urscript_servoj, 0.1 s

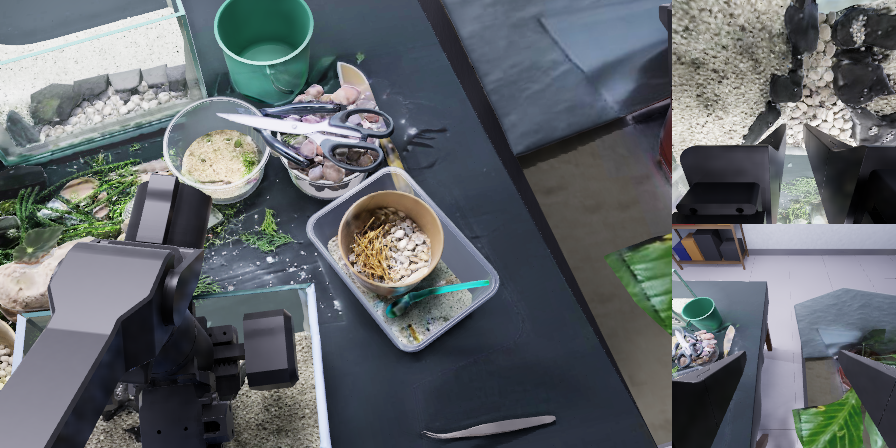R joints 1 70 73 -43 1 1, 355 -307 280, 77 0 -64, -1 -100 0, 86. L joints -27 106 69 -53 4 167, 289 152 30, -2 -7 -100, 24 97 -7, 16. Camera 90 96 718, 40 -15 -91, -35 -94 0
servoj([0.0177, 1.2155, 1.2740, -0.7469, 0.0173, 0.0166]) # right
rq_move(0) # right
servoj([-0.4687, 1.8461, 1.2124, -0.9236, 0.0629, 2.9182]) # left
rq_move(209) # left

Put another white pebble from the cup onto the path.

servoj([-0.4676, 1.8264, 1.2377, -0.9684, 0.0629, 2.9193]) # left
rq_move(191) # left
